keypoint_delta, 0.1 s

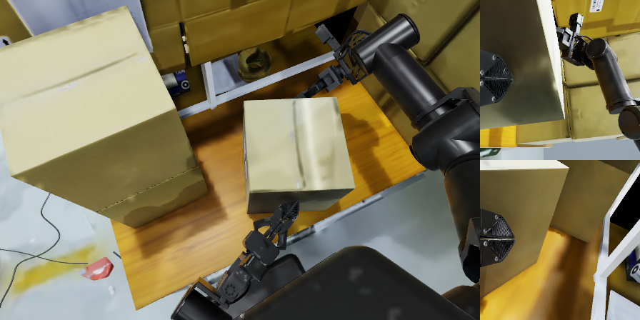R 145 715 454, -74 61 -28, 34 70 63, 0. L 136 706 160, 65 -2 76, 75 15 -64, 0. Camera 896, 0 93 37, 100 0 0

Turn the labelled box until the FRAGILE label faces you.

R522490505496507528499505528 L480501477495504504495504503
